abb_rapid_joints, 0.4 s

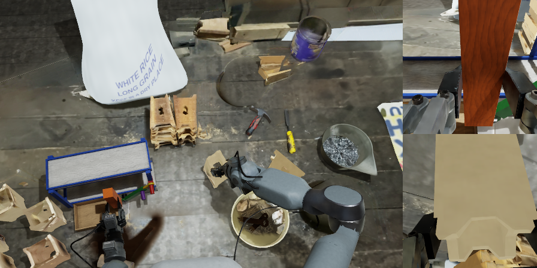R joints -5 54 -69 77 -93 24 -20, 559 -116 132, 44 24 -87, -48 87 0, 68. L joints 84 -53 0 -87 -32 -27 -32, 418 321 172, 96 14 -25, 15 -99 0, 36. Camera 68 -4 1494, 43 -3 -90, -5 -100 1
T_ROB_R: MoveAbsJ [-5.5,54.2,-68.9,76.5,-93.2,24.3,-20.0], vmax, fine, tool0;
T_ROB_R: g_MoveTo 67.5;
T_ROB_L: MoveAbsJ [83.7,-53.1,0.4,-87.2,-31.9,-27.1,-31.8], vmax, fine, tool0;
T_ROB_L: g_MoveTo 35.9;

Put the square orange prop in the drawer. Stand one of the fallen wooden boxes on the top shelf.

T_ROB_R: g_MoveTo 47.6;
T_ROB_L: MoveAbsJ [85.6,-44.6,0.6,-82.6,-30.4,-32.5,-18.3], vmax, fine, tool0;
T_ROB_L: g_MoveTo 19.6;
